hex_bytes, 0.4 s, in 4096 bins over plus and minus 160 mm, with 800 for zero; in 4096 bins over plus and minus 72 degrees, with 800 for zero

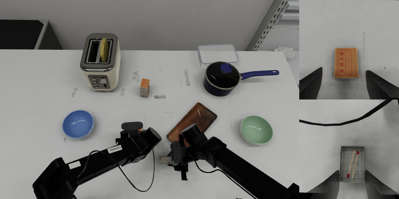R 88 861 210, -58 82 1, 2 1 100, 33. L -50 855 330, -6 72 69, 100 2 6, 56. Camera 902, 0 87 50, 100 -1 0

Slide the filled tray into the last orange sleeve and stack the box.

800800800800800800A4C7938439BD80880F7F05B0
